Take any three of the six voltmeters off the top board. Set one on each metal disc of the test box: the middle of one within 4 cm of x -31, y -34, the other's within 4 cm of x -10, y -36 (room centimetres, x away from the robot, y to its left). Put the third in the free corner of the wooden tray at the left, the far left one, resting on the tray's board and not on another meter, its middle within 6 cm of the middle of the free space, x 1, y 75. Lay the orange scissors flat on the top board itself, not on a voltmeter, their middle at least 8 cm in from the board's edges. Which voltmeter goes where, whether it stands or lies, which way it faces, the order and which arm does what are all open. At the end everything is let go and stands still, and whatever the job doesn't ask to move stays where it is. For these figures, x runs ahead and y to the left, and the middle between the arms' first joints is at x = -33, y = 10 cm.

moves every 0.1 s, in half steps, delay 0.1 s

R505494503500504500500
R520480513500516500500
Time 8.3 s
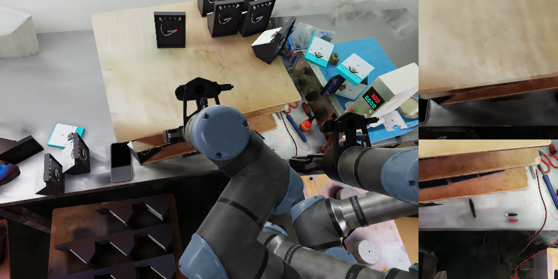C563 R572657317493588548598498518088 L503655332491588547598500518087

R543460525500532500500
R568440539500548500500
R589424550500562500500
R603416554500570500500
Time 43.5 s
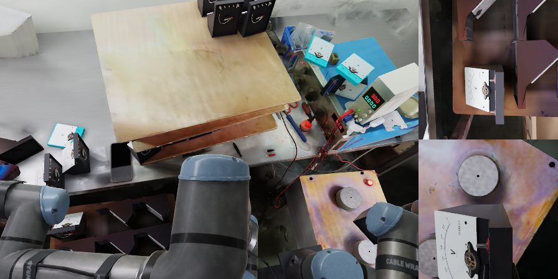C563 R656721287503600502419504442016 L395724292498600504518504402087

R586648434
R575646417
R561634409
R545612412
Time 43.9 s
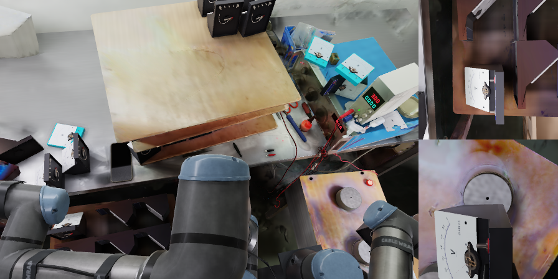C563 R666738279503600502419504442016 L395724292498600504518504402087

R527584429
R514554452
R507532471
R503516485
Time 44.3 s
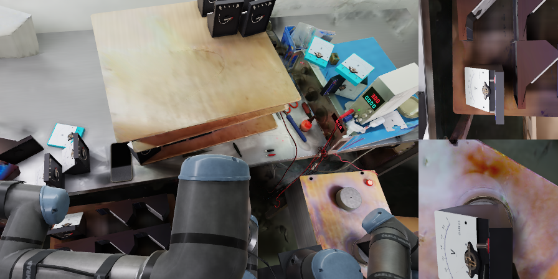C563 R670748271503600502419504442016 L395724292498600504518504402087

R502508494
R499504497
hold
hold
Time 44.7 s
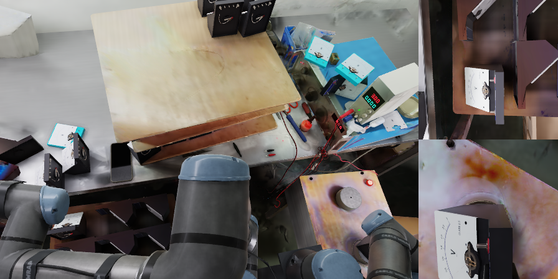C563 R670749270503600502419504441016 L395724292498600504518504402087

R500502500
R500504500
R500506500
R500506500
R500506500
R500506500
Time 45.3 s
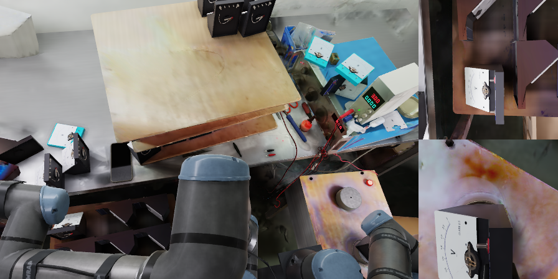C563 R670750270503600502419503441016 L395724292498600504518504402087

R500506500
R500506500
R500506500
R500504500
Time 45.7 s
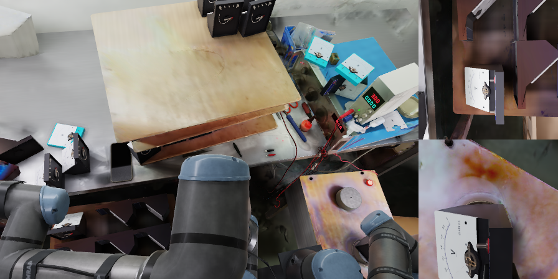C563 R670750270503600502419503441016 L395724292498600504518504402087

R500506500
R502506501
R502506501
R502508501
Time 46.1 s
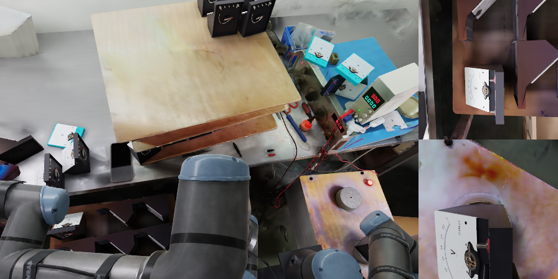C563 R670751270503600502419503441016 L395724292498600504518504402087

R500506500
R500500500
R500500500
R500498500
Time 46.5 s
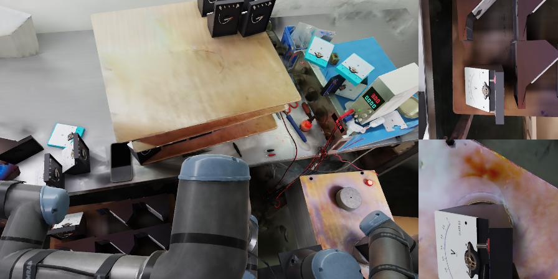C563 R670751271503600502419504441016 L395724292498600504518504402087

R498496499
R500494500
R500494500
R500494500
R502494501
R502496501
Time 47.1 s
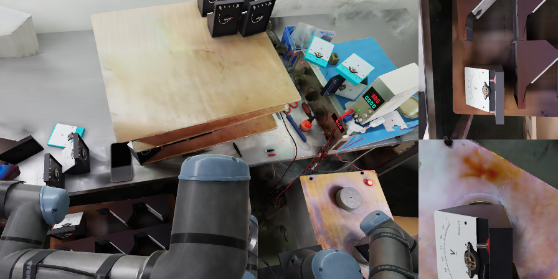C563 R670751270502600502419503441016 L395724292498600504518504402087

hold
hold
hold
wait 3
R500500500500500500530
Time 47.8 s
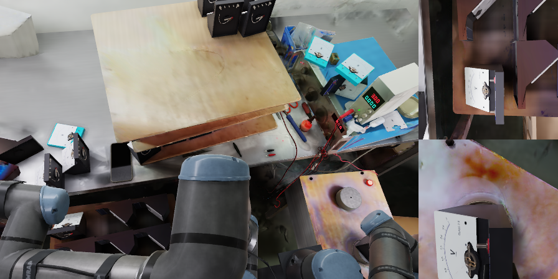C563 R670751271503600502419503441016 L395724292498600504518504402087

R500500500500500500530
R500500500500500500530
R500500500500500500530
R500500500500500500528
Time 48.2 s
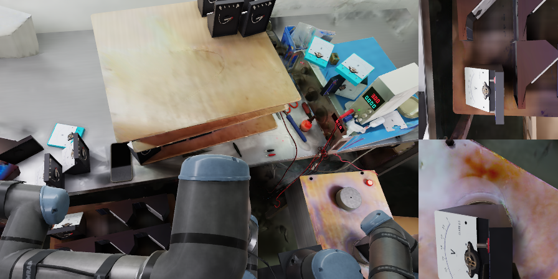C563 R670751271503600502419503441034 L395724292498600504518504402087

R500500500500500500511
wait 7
R500484500
R500468500
R492428502500500500480
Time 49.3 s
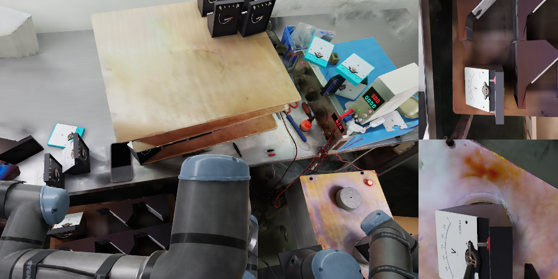C563 R670750271503600502419503441045 L395724292498600504518504402087

R485394505500500500480
R458372518500500500480
R435362527
R412360536500500500487
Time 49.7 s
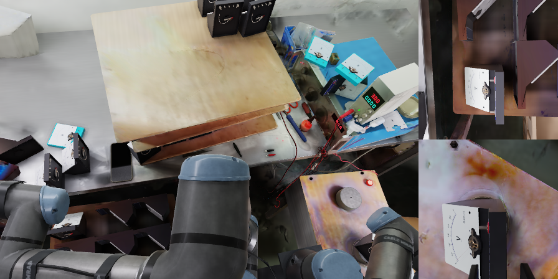C563 R668739272503600502419504441032 L395724292498600504518504402087

R399362542
R392364542
R388364544
R389366543
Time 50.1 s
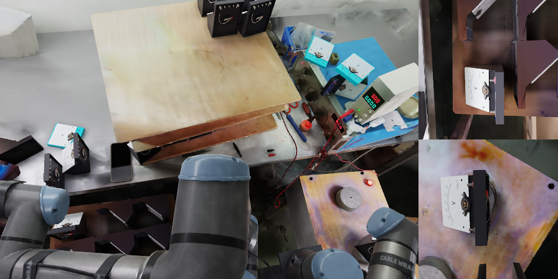C563 R655720278503600502419504441025 L395724292498600504518504402087

R389368543
R406388535
R423408527
R450438515
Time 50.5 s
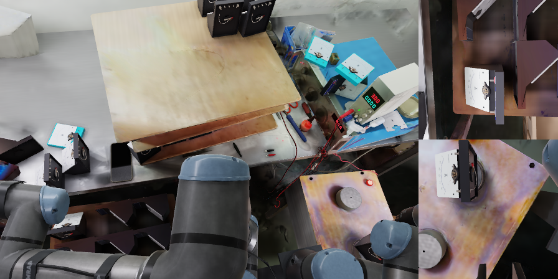C563 R644707283503600502419504441025 L395724292498600504518504402087

R470462509
R483480504
R492490502
R497496501
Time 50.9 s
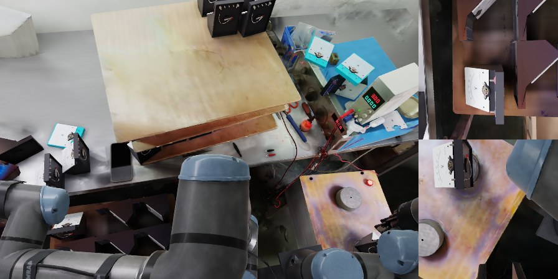C563 R639701284503600502419504441025 L395724292498600504518504402087

hold
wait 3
R500500507
R499494531503506499500
R498488565507512500500
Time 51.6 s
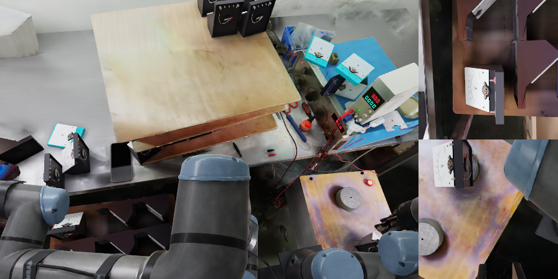C563 R639701285503600502419504442025 L395724292498600504518504402087

R496482609511522502500
R491478654515530503500
R485478697520538506500
R478484733523546508500
